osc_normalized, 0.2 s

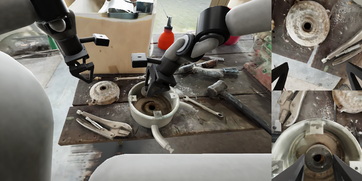R 387 15 123, -4 46 -89, 100 9 1, 41. L 433 234 160, 6 -13 -99, -88 -47 1, 89. Base. Camera 63 61 452, 70 0 -72, 0 -100 0

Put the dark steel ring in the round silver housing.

[0.003, 0.072, -0.167, -0.008, -0.004, 0.020, 1.00, 0.000, 0.000, 0.000, 0.000, 0.000, 0.000, -0.98, 0.000, 0.000, 0.000]
